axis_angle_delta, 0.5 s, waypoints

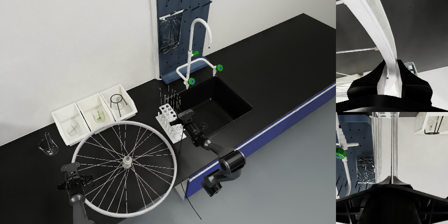R 389 -337 251, 100 -7 2, 7 100 -1, 3. L 378 303 134, 61 7 -79, 13 97 19, 14. Camera -236 142 1235, 51 -34 -79, -56 -83 0

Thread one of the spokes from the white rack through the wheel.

right position: -0.4 0.6 8.2; rotation: 0.09 -0.68 0.73 1.3; gripper: 0.0
left position: 0.0 0.0 0.0; gripper: 0.9
